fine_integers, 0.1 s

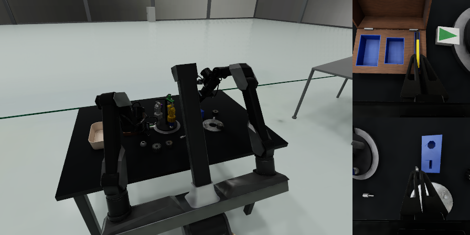R 469 -209 137, 41 28 -87, 28 -95 -17, 3. L 421 182 38, 77 -14 -62, -19 -98 0, 4. Camera -512 246 680, 81 -25 -53, -29 -96 0
46906,-20872,13719,-28089,-3399,-6690,337,42066,18202,3756,27460,-2626,13329,381

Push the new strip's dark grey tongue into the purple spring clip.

45441,-19745,14178,-27055,-2485,-5763,0,42066,18202,3756,27460,-2625,13329,0
